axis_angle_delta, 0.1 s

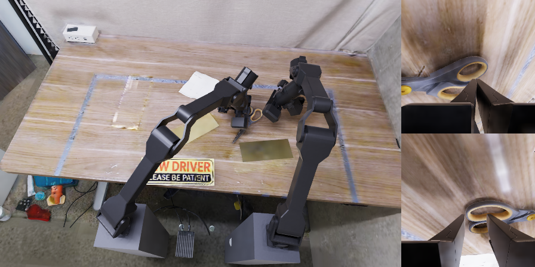R 464 -238 45, 9 36 -93, -89 45 8, 24. L 463 -161 41, 35 -44 -83, 91 -5 41, 0. Camera -103 3 838, 48 1 -88, 7 -100 2

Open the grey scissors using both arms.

right position: 1.4 0.3 -0.2; rotation: -0.06 -0.61 0.79 2.5; gripper: 2.5
left position: 0.3 0.0 -0.1; rotation: 0.15 -0.71 0.69 1.1
